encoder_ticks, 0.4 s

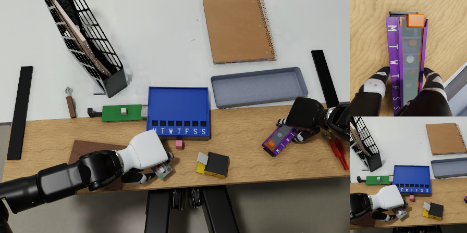R joints -84 -50 127 19 -7 -9 -9, 484 -269 13, 12 13 -98, 69 70 17, 50, tips 10 35 210, 15 98 204, -3 54 137, -25 64 135, -47 75 135. L joints -52 48 -70 -19 42 2 -20, 370 87 46, -13 -35 -93, 62 -76 20, 41, tips 6 44 187, 16 137 185, 25 88 133, 47 95 126, 69 106 120. Camera 119 51 891, 42 0 -91, -1 -100 0
1092,1477,3497,2259,1967,1949,1946,50,10,35,210,15,98,204,-3,54,137,-25,64,135,-47,75,135,1455,2591,1254,1829,2530,2066,1817,41,6,44,187,16,137,185,25,88,133,47,95,126,69,106,120

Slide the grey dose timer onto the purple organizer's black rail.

1088,1479,3499,2255,1974,1951,1958,36,10,34,210,15,99,204,-3,54,137,-25,64,135,-47,75,135,1471,2561,1289,1904,2387,2086,1777,27,6,43,187,16,137,185,25,88,133,47,95,126,69,106,120
